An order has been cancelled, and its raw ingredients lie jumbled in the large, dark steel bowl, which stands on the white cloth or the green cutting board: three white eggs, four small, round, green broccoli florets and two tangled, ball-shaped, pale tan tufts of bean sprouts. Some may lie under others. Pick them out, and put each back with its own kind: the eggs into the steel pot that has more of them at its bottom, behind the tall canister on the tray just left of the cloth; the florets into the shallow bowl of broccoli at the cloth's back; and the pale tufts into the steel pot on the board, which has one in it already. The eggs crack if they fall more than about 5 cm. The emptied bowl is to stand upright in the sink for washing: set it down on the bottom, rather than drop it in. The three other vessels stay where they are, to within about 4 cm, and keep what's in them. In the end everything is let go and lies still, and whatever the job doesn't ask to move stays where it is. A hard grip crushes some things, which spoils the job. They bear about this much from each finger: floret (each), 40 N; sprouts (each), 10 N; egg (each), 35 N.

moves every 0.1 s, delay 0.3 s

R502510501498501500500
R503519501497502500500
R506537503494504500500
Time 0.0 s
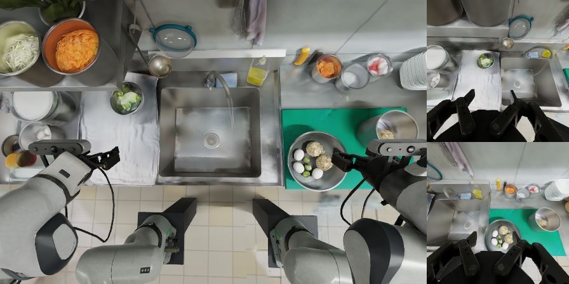C583 R588651261501588547600498500088e567605111 L404650264502587550600499498088e417607112

R510551505491506500500
R514568507488509500500
R518579509485510499500
R520586509484511498500
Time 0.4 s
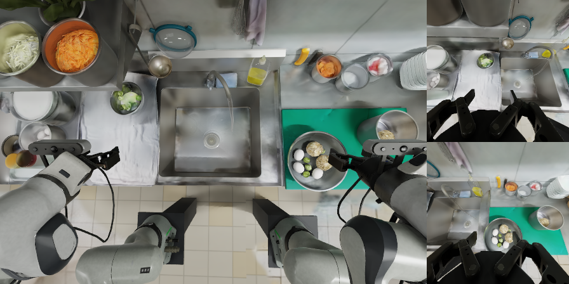C583 R588656261501589545600499499088e566603113 L404650264502587550600499498088e417607112

R521590510483511497500
R521590510482511497500
R520590510482511497500
R518581510484510497500
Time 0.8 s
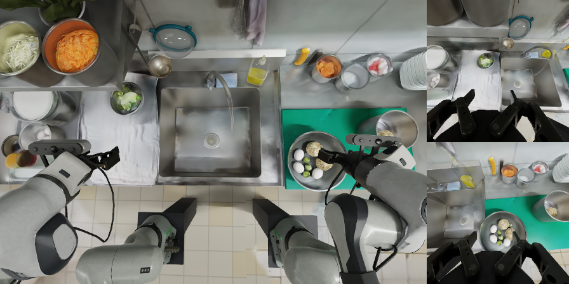C583 R590675262503594535600500492088e566595122 L404650264502587550600499498088e417607112

R517573510485509496500
R514555511490506497500
R511542512494504498500
R509524510497502498500
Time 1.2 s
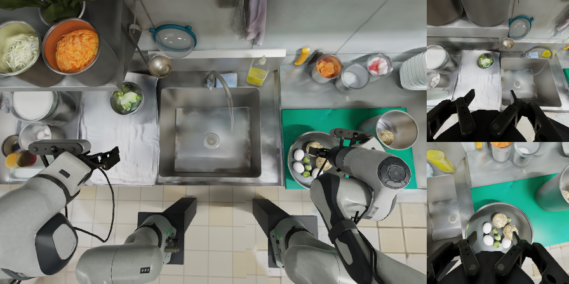C583 R595704263508598518598495481088e567580150 L404650264502587550600499498088e417607112

R507511507
R505502505
R504498505
R504498504
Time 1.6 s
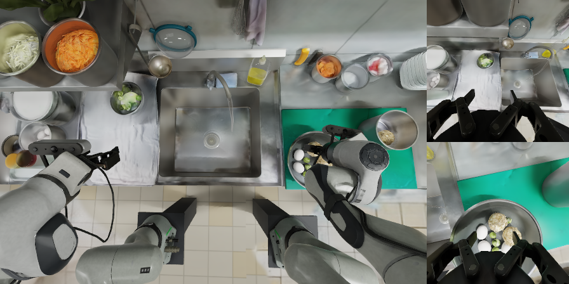C583 R597717265509599511597493478088e570577169 L404650264502587550600499498088e417607112

R503499502
R502500501
hold
hold
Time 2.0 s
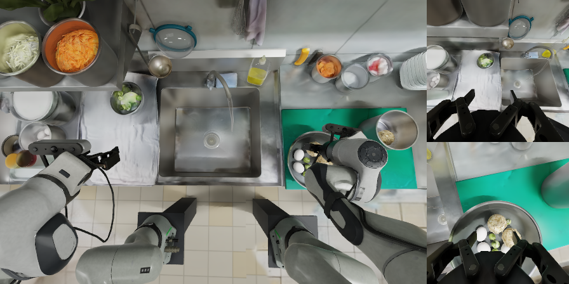C583 R598717266511599511597492477088e571577171 L404650264502587550600499498088e417607112

hold
hold
R500504501498500500500
R501507502496500499500
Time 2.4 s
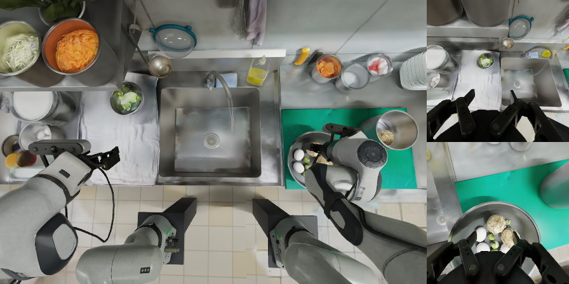C583 R598717266512599511597491477088e570577171 L404650264502587550600499498088e417607112

R501508502496500499500
R501509502494500499500
R501510502494501499500
R501509502494501499500
R501509502494501499500
R501510502493500499500
